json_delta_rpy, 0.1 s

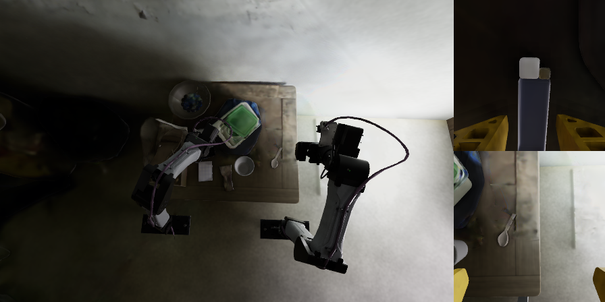R 280 -304 303, 46 0 -89, -1 -100 0, 94. L 331 113 19, 18 6 -98, 27 -96 -1, 37. Camera 59 -27 1050, 26 3 -96, 4 -100 -2

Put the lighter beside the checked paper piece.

{"left": {"position": {"x": -0.2, "y": -0.1, "z": 3.5}, "rotation": {"roll": -0.2, "pitch": -0.6, "yaw": 0.0}}}
